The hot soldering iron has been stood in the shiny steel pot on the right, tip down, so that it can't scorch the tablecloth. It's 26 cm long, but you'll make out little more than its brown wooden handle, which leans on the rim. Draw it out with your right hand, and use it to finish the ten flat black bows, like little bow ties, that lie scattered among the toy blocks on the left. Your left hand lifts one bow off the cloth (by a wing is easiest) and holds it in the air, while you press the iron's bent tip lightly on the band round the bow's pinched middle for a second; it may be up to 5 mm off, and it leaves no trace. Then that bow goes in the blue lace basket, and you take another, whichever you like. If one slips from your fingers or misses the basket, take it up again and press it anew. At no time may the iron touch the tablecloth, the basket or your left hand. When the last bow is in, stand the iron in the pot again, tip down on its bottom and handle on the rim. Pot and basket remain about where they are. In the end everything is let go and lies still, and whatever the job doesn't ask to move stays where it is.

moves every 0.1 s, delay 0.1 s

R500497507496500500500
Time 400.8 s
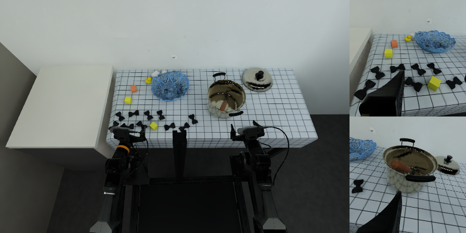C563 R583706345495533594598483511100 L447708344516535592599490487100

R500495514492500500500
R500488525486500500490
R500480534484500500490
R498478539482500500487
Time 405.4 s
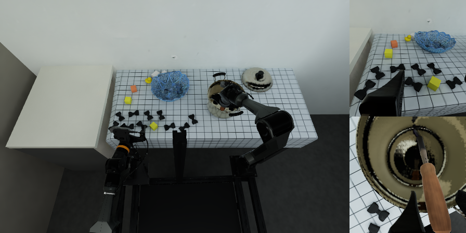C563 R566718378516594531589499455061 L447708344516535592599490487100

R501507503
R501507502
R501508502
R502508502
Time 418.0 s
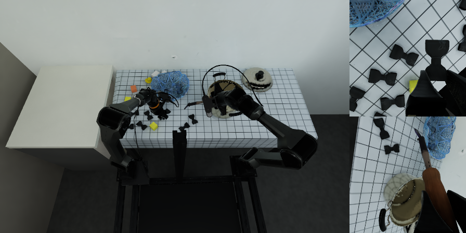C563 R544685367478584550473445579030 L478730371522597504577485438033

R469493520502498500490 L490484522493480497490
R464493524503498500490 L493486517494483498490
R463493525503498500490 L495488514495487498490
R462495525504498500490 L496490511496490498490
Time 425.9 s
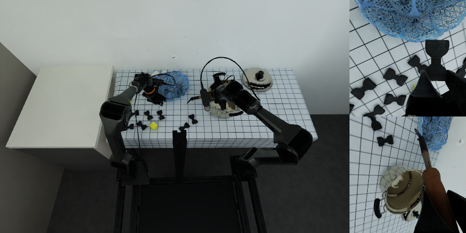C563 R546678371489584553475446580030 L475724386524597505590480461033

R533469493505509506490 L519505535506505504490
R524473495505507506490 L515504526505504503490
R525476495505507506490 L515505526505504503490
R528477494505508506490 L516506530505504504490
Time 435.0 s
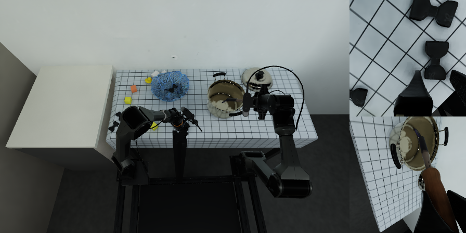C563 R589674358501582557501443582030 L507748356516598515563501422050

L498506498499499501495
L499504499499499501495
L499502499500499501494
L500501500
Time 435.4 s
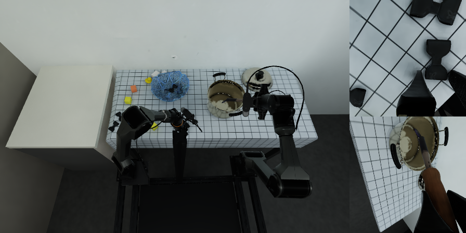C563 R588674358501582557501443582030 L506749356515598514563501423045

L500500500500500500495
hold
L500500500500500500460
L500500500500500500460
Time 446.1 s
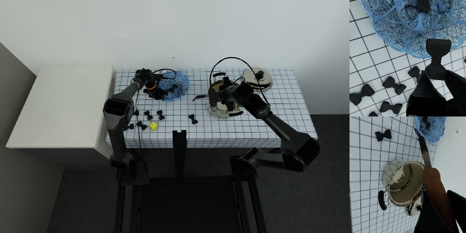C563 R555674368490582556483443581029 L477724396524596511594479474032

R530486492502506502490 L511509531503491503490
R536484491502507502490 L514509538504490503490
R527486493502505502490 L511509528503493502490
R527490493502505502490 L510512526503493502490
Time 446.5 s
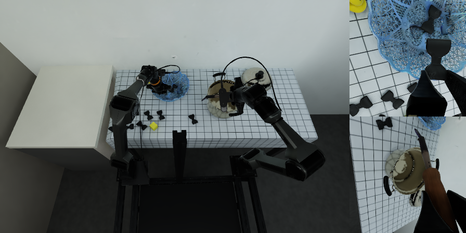C563 R566671364494582556489443582029 L481725407521596517597483482032

R530493492502505502490 L510516527503492503490
R537493490502507502490 L512519533504490503490
R526493494502504501490 L509516523503493503490
R524498494502504501490 L509522522503492502490
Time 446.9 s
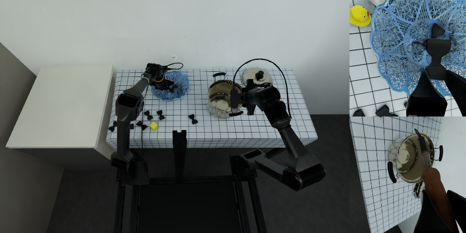C563 R578671361498583556494444583029 L483729416517596523598485491032

R523502495502505502490 L508526521503492502490
R524504496502505502490 L509528522504492502490
R515500500504503502490 L507522515503495502490
R509497503505502502490 L506519511502496502490
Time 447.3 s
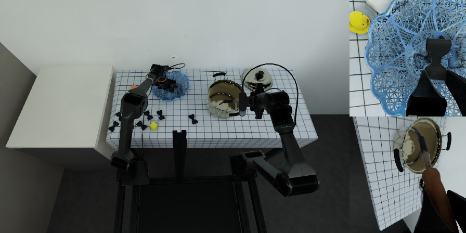C563 R586674357501585553498447585029 L485736423513595527599487499032

R506496505506502502490 L506517510502497502490
R505496505505502502490 L506517509502497502490
R504495506505501502490 L506517508502497502490
R503494506505501502490 L505515506501498501490
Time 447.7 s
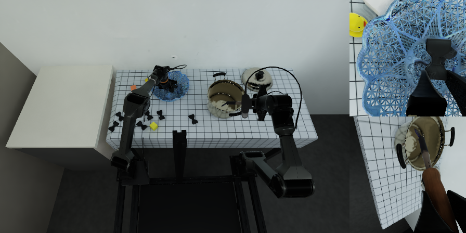C563 R588676356502585553500447585029 L486740426510595529599489502032

R501493507506501502490 L504513504
R500492507506501502490 L504513503
R499491508506501501490 L504513503
R498491508505500501490 L504513503
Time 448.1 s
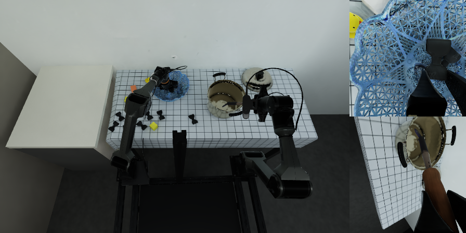C563 R589676356502584554500446584029 L486743427510595530599489503032

R498491508505500501490 L503511502
R498491508505501502490 L503508501501500501520
R499492507505501501490 L503506500501500501520
R499493505503500501490 L503506500500500501517
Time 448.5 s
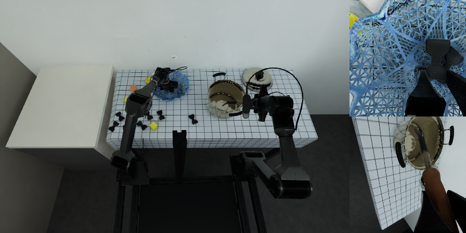C563 R589676357502583556500444583029 L486744428510595531599489503049

R499495503 L502506498
R499497501 L503506498
L502505498
L501504498
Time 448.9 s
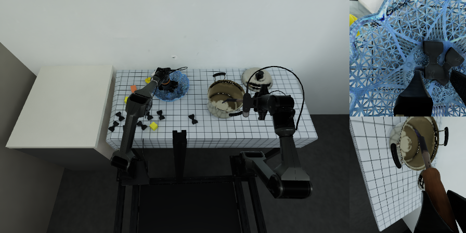C563 R588674358501582557500443582029 L487745428509595530599489503050

hold
hold
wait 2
L503490495500498500500
L506480491499497501500
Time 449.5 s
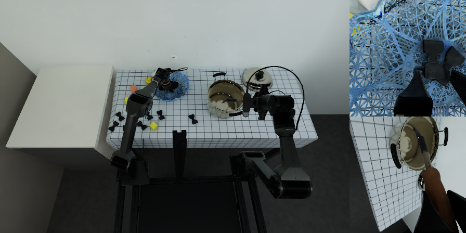C563 R588674358501582558501442582029 L487746427509595530599489503050

L512464482498494501500
L516450475497492502500
L520452470498491502500
L521461468498491502500
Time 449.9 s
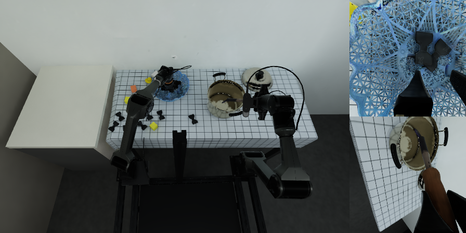C563 R588674358501582558501442582029 L492734421505596528599492511050

L520472467498492502500
L519487463497492502500
L519496461497493502500
L520500461497493502500
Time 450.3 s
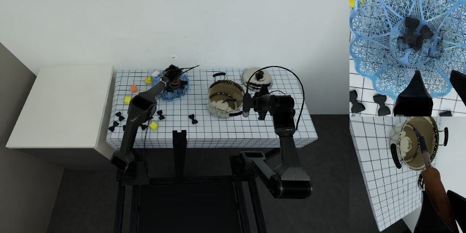C563 R588674358501582557501443582029 L499728412501596527598494518050

L521503462497493502500
L521503462498492502500
L520504462498492502500
L520506463498492502500
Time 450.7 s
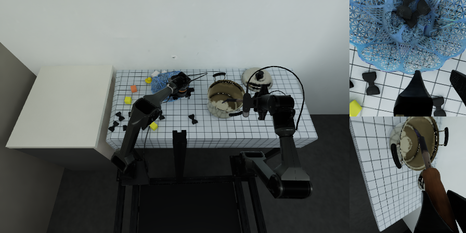C563 R588674358501582557501443582029 L508730400497597525597496525050

L520507463497493502500
L519508463497493503500
L519509463497493503500
L518511463497493503500
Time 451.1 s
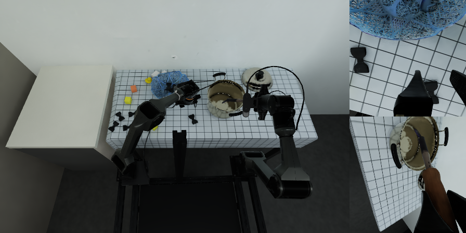C563 R588674358501582557501443582029 L516732388495597524595498532050

L516513465497493503500
L509512474497494503500
L506510479497495504500
L504509482498496504500
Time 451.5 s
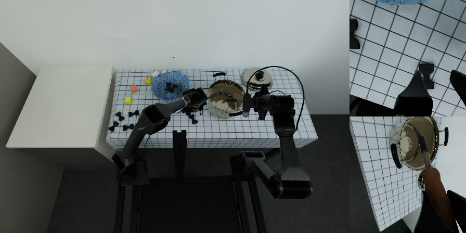C563 R588674358501582557501443582029 L523735378492597522593499538050

L505508483498496503500
L506505485499497502500
L504503488499497502500
L502502491
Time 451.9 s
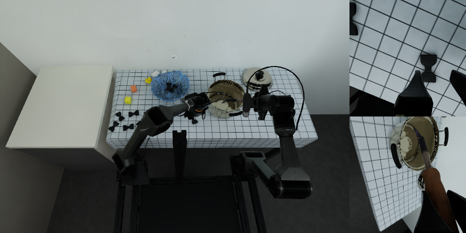C563 R588674358501582557501443582029 L525738373489597520591501541050

L501502493
L501502493
L502502492499498502500
L502502491499498502500
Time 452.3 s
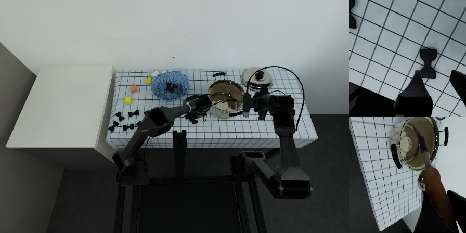C563 R588674358501582557501443582029 L527738371489597520591502542050

L500502493
L499501496
L498501498
L497500499
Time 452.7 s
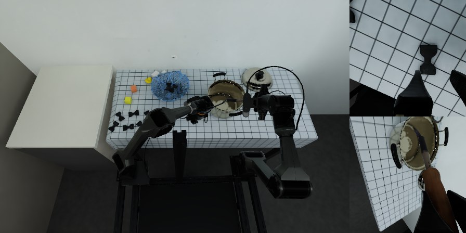C563 R588674358501582557501443582029 L528739369488597519590502543050

L497500499
L497500499
L497500499
hold
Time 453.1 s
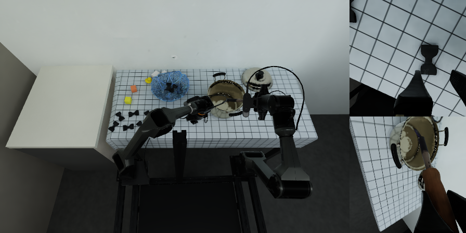C563 R588674358501582557501443582029 L527739369487597519590503543050

hold
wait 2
L501508498499500498500
L502515496499500497500
L502518495499500497500
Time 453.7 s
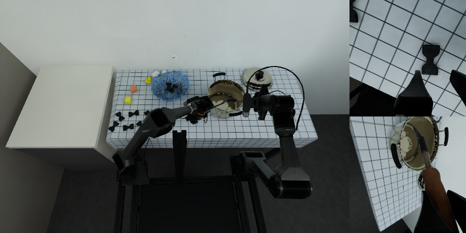C563 R588674358501582557501443582029 L526740369487597518590504543050

L503518496499499497500
L503516497
L502515497
L501514497
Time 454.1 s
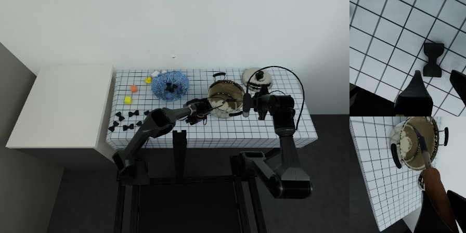C563 R588674358501582557501443582029 L527745368489598518590502544050

L501513497
L501511497
L501509498
L501509498
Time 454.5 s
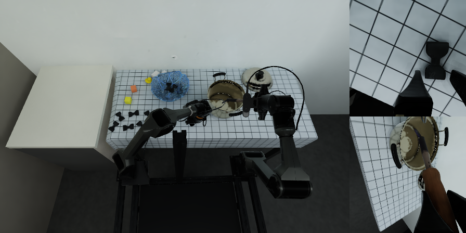C563 R588674358501582557501443582029 L527747368489598518590502544050

L501507498
L501506498
L501505498
L501504498
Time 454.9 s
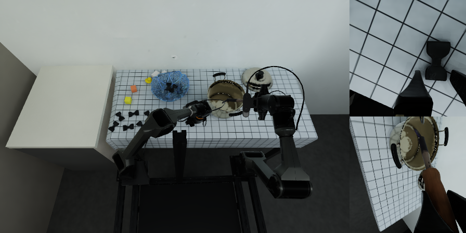C563 R588674358501582557501443582029 L527748368489598518590502544050

L501504498500500499495
L501504498500501499495
L501503498500500499494
hold
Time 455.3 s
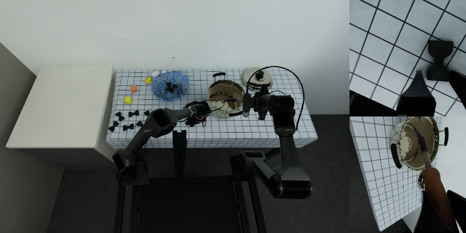C563 R588674358501582557501443582029 L527749367489598518590502544046

L501500500500500500495
hold
L500499500500500500460
L500500500500500500460
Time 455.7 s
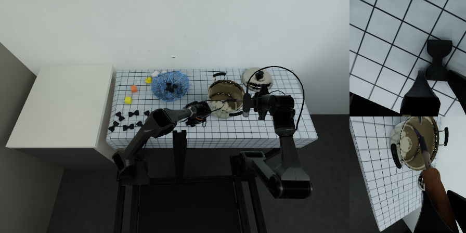C563 R588674358501582557501443582029 L527750367490598518590501544036

L500500500500500500468
L500500500500500500468
L500500500500500500468
hold
L499487500499502499490
L498475500499504499490
L494462501499509498490
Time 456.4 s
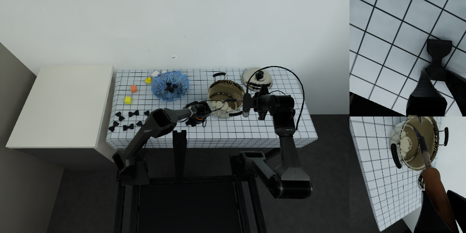C563 R588674358501582557501443582029 L528748367490598518590501543032

L491454504499513496490
L489455505499514496490
R492496503500499500490 L477463508498516496490
R483492506501497501490 L467470509498517496490
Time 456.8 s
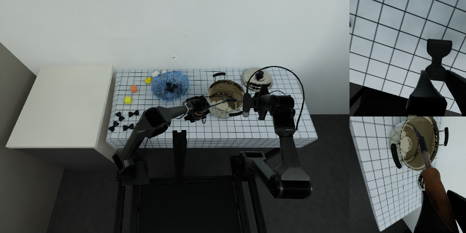C563 R588674358500582558500442582029 L526734368498598518596497529032

R481491506501497501490 L467478509498516496490
R476491509500497500490 L466485512499515494490
R470491511500496500490 L464489513500515494490
R465490513500495500490 L460491514500516494490
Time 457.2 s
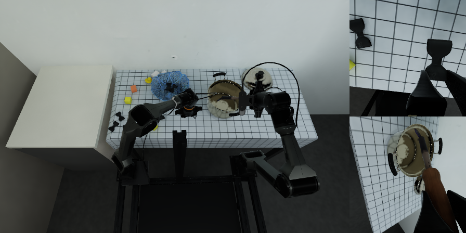C563 R579670360496581558496441581029 L513729370504599513599494512032

R476493510 L472493511501511495490
R474497510500497500490 L472493511501512495490
R469501512500496500490 L469492512500513494490
R462501514501494500490 L462491513500516494490
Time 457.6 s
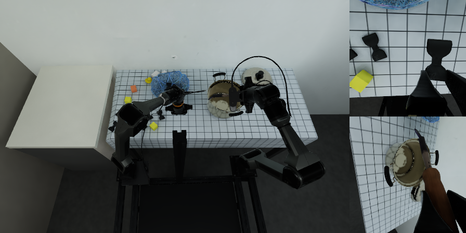C563 R570669364493582557492443581029 L504728372509599511600491500032

R473501511501496500490 L472492512501511495490
R472503512502496501490 L472493511501511495490
R468504514503495501490 L469493511501512495490
R461506517503494501490 L461492513500515494490
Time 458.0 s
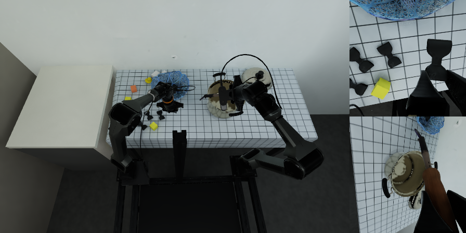C563 R559671367489583555486444582029 L492727375516598507598485485032

R471504514503496501490 L471493511501511495490
R470504513503496501490 L474493508500510496490
R467504514503495501490 L474494505500510496490
R459505516503494501490 L470493505499512496490
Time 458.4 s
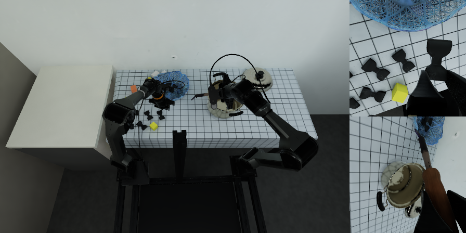C563 R549674371486583554481444580029 L483726379522597504594480474032

R470503513503495501490 L477494504500508497490
R469504513503495502490 L484494503500506498490
R466504514504494502490 L488494503500505498490
R459505516504493502490 L487494504500505497490
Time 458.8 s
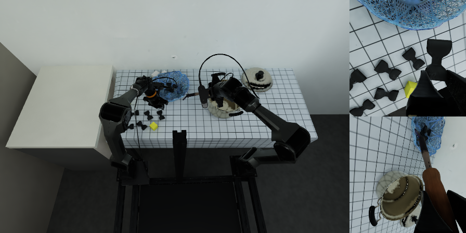C563 R539677374482582554477443579029 L476725380524597501592478467032

R469503512503495502490 L490494504501504498490
R469503511503495502490 L494495504
R468504511503495501490 L498495503
R465505511503494502490 L499495503
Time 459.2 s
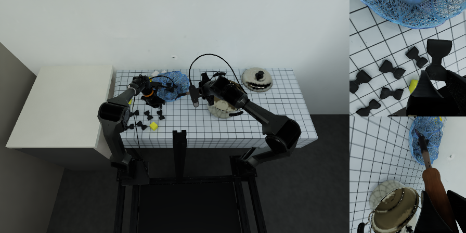C563 R528680378478582553472443577029 L474725380525597500590476464032

R475502509503496502490 L499495503
R480502507503498501490 L499496503
R482501505 L500497502
R481502504 L500497501
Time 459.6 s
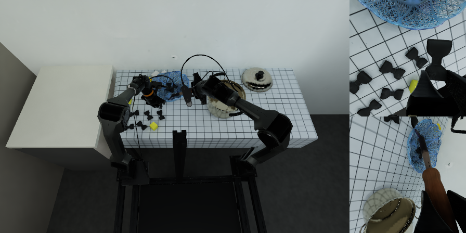C563 R521683380476582553470442576029 L474724381526597500590476463032

R483502504 L500498501
R486500504502499502490
R488499503502499502490
R489499503503499502490
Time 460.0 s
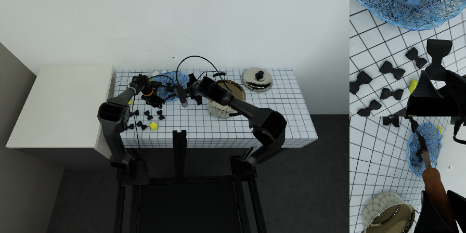C563 R517685381476582552470443576029 L474724381526597501590476463032

R488500502503499502490
R488500502
R490499502
R493497501
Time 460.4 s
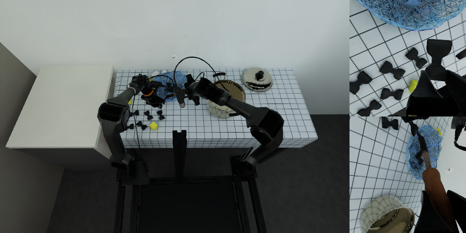C563 R514686381476582553470442576029 L474724381526597501590476463032

R495495501
R497495501
R497495502
R497495501
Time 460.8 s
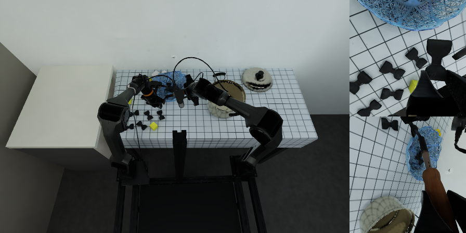C563 R513686381476581553470442575029 L474724381526597501590476463032

R497496501
R498497500
R499498500
hold
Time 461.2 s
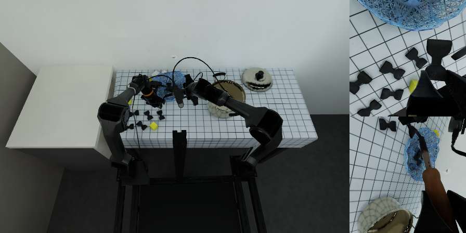C563 R513686382475580554470440574029 L474724381526597501590476463032

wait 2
R497504498
R495508496
R494510496
R497513496
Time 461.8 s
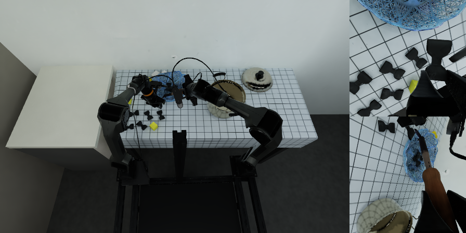C563 R511686381474579555470439574029 L474724381526597501590476463032

R499514497
R500515498
R501514498
R501514498
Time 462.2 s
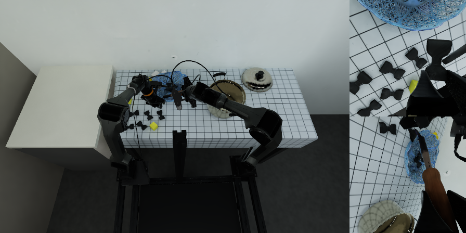C563 R511688380474579555471439574029 L474724381526597501590476463032

R502514498
R502511499
R501509499
R501506499
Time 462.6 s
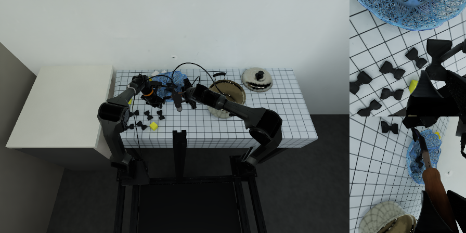C563 R511691380474579555471439574029 L474724381526597501590476463032

R501506499
R502506499
R502506499
R501505500
R501504500
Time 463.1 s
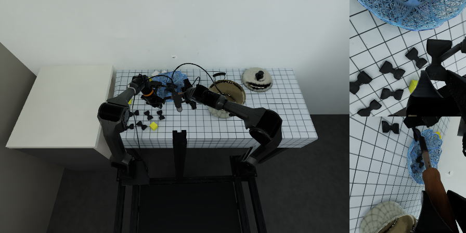C563 R511691380474579555470439574029 L474724381526597501590476463032

R501503500
R501502500
R501502500
R501502500
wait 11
R504492501
R507483501
R520478497499501499490
R532475494
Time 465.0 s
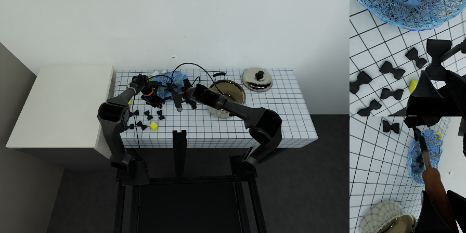C563 R512691380475580554469440574029 L474724381526597501590476463032

R535475493
R537480489501502502490
R538485485501503503490
R538488483501504503490
